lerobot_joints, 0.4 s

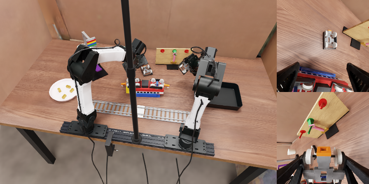R joints -10 97 60 -7 -35 34, 456 -236 155, 70 45 -55, -16 -65 -74, 64. L joints -32 98 71 -28 -14 -59, 398 60 142, 60 -9 -80, 40 -83 39, 84. Camera -472 -96 919, 65 11 -75, 17 -99 0
{"right_j1.pos": -10.1, "right_j2.pos": 96.9, "right_j3.pos": 60.2, "right_j4.pos": -7.3, "right_j5.pos": -35.1, "right_j6.pos": 34.3, "right_grip.pos": 72, "left_j1.pos": -31.9, "left_j2.pos": 97.6, "left_j3.pos": 70.8, "left_j4.pos": -27.9, "left_j5.pos": -13.8, "left_j6.pos": -58.6, "left_grip.pos": 94}

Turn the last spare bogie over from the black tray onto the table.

{"right_j1.pos": -5.5, "right_j2.pos": 100.0, "right_j3.pos": 58.9, "right_j4.pos": 7.1, "right_j5.pos": -45.0, "right_j6.pos": 53.0, "right_grip.pos": 26, "left_j1.pos": -23.1, "left_j2.pos": 89.8, "left_j3.pos": 66.8, "left_j4.pos": -24.9, "left_j5.pos": 8.4, "left_j6.pos": -54.7, "left_grip.pos": 94}
